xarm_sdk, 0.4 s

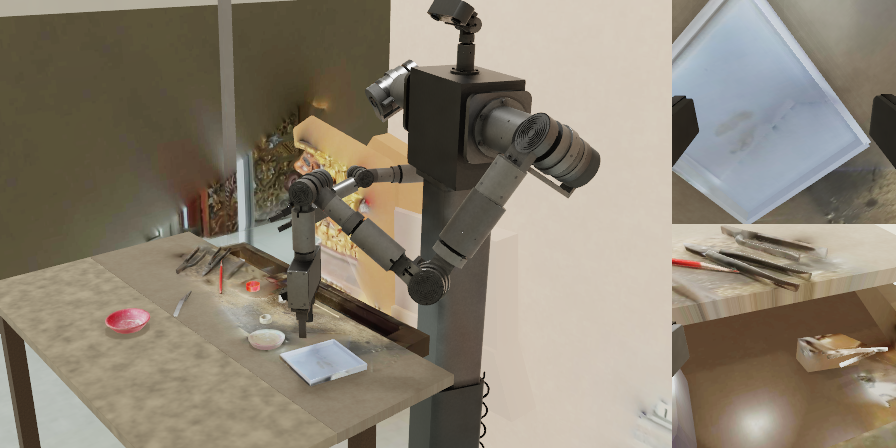R 366 -419 72, 93 0 -37, 1 -100 1, 80. L 495 243 80, -1 0 -100, -49 -87 0, 66. Camera 954 1673 859, -33 -88 -34, -94 35 0
right.set_servo_cartesian([366.1, -418.8, 71.7, 179.0, -68.5, 1.4])
right.set_gripper_position(850)
left.set_servo_cartesian([494.9, 242.7, 79.9, 179.9, 0.6, -29.0])
left.set_gripper_position(701)

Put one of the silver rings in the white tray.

right.set_servo_cartesian([366.1, -418.8, 71.8, 179.1, -68.5, 1.3])
left.set_servo_cartesian([517.7, 130.0, 78.3, 180.3, 0.2, -46.0])
left.set_gripper_position(683)
